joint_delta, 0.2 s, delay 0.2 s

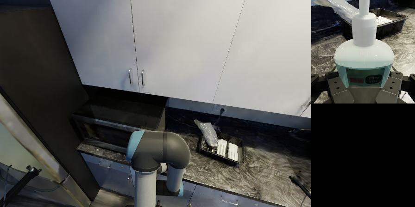R joints -180 -56 146 -230 -138 32, 430 -48 106, 51 -75 -42, -82 -57 1, 65. Camera -80 84 992, 78 5 -62, 6 -100 0

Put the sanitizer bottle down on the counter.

R500517498486500500460
